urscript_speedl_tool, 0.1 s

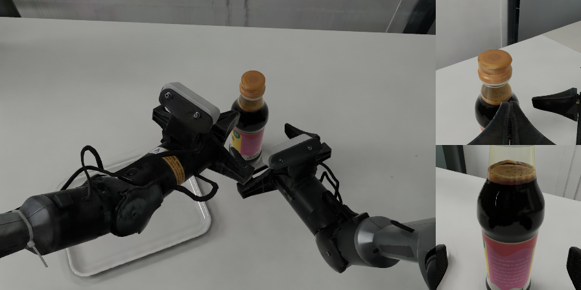R 77 589 361, -43 26 86, 89 0 45, 100. L 19 490 341, 60 30 74, 77 1 -63, 0. Camera 722, 0 85 52, 100 0 0

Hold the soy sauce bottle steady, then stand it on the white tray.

speedl(in_tool([-0.022, 0.004, 0.121, 0.00, 0.00, 0.00]), a=5) # right
rq_move(0) # right
speedl(in_tool([0.006, 0.003, 0.055, 0.00, 0.00, 0.00]), a=5) # left
rq_move(255) # left
